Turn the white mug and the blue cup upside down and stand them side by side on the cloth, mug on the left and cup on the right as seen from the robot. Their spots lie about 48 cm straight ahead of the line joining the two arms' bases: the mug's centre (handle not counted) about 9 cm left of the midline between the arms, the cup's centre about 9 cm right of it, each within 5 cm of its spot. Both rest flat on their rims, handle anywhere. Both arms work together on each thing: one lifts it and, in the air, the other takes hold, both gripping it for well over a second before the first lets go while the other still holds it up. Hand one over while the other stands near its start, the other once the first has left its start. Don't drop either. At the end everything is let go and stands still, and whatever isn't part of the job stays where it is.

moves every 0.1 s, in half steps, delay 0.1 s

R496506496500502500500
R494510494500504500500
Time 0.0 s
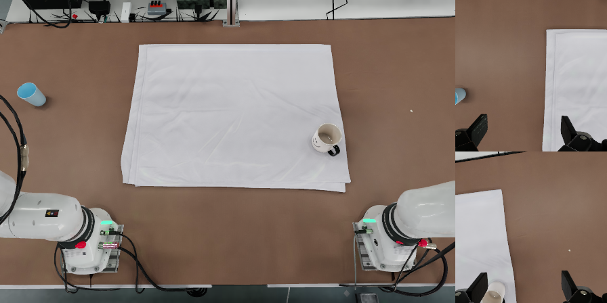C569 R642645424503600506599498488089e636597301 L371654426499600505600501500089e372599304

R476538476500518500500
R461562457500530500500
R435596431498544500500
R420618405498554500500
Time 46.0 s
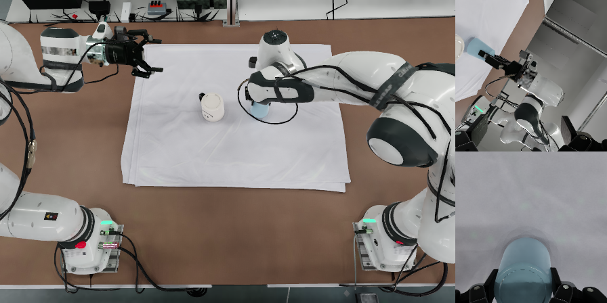C569 R528747395499600498600501500065e588619312 L444684401599511497511414551089e374602309

R470508498 L502506502
R470512498 L502504502
R470514498 L502504502
R470516498
R470518498
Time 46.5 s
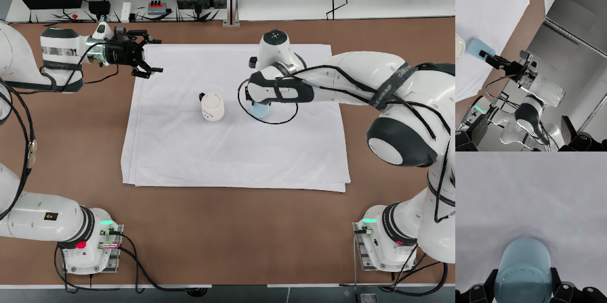C569 R529748395499600498600501500065e588619312 L444684401599511497511414551089e374602309

R468518497
R468518499
R466518499
R464518501
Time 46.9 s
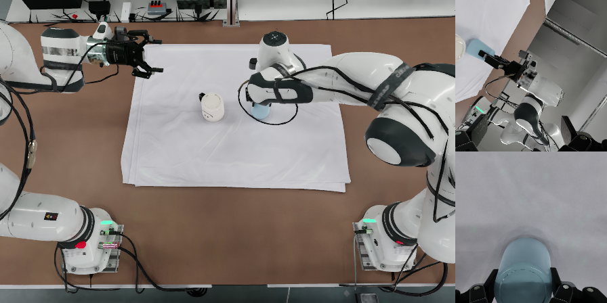C569 R529749394500600497600500500065e588620312 L445685401599511497511415551089e374602309

R464520501
R462520501506498500490
R462520501506498500490
R462518501
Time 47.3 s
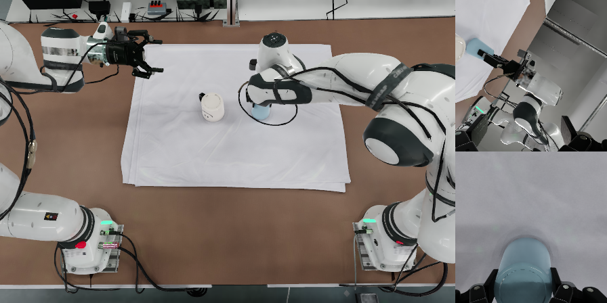C569 R529751394501600497600499500065e587620312 L445685401599511497511415551089e374602309

R462516501
R462514499
R460512499
R460510499
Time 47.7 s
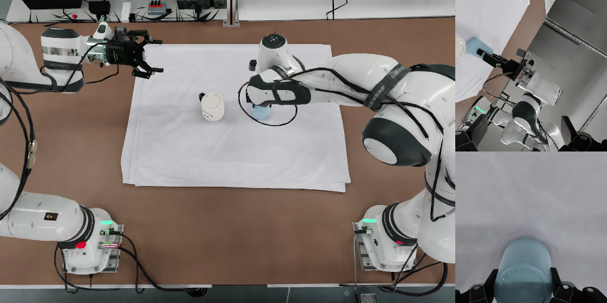C569 R529751394501600497600499500065e586621313 L445685401599511497511415551089e374602309

R460510499
R462510499
R466510497
R478510500
R490508502
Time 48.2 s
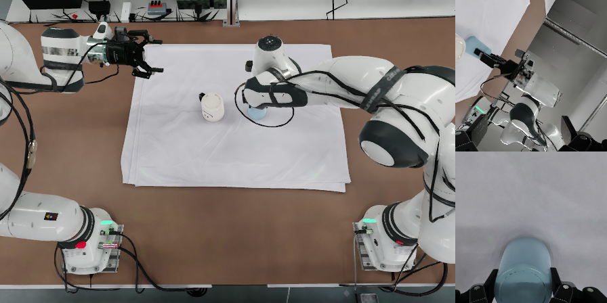C569 R524752394500600499600500501065e585622312 L445685401599511497511415551089e374602309

R500508502
R506508502
R506508502
R506508502
R502502502500500500524
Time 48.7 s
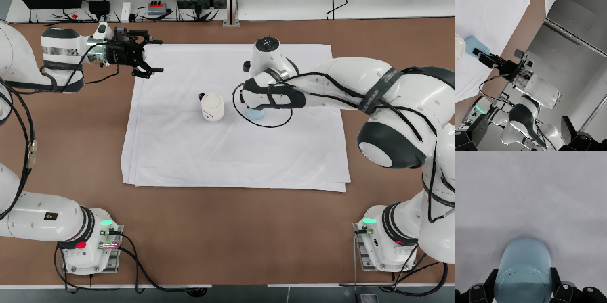C569 R524752394500600500600500501065e585622312 L445685401599511497511415551089e374602309

R500498500500500500524
R500496500500500500524
R500496500500500500516
R500472500
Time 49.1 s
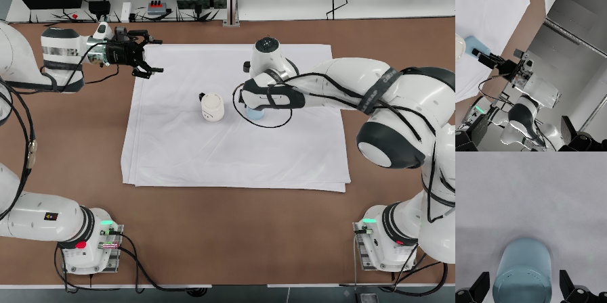C569 R524753394500600500600500501089e584622312 L445685401599511497511415551089e374602309

R500450500
R500406498
R506366494
R510332488
